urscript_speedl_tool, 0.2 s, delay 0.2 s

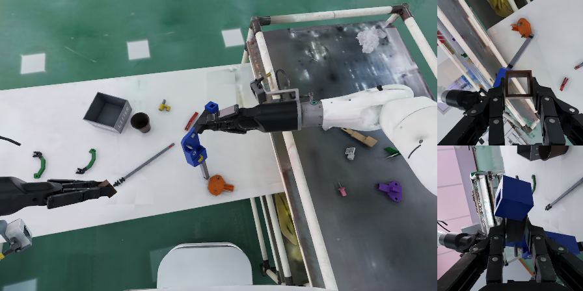R -11 535 242, -94 35 5, 34 93 -10, 23. L -244 531 64, 80 58 16, -59 70 41, 31. Camera 809, 5 95 32, 100 -5 0

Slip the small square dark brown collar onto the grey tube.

speedl(in_tool([0.002, 0.016, 0.013, 0.30, 0.13, 1.04]), a=5) # right
rq_move(255) # right
speedl(in_tool([0.000, 0.000, 0.000, 0.00, 0.00, 0.00]), a=5) # left
rq_move(255) # left
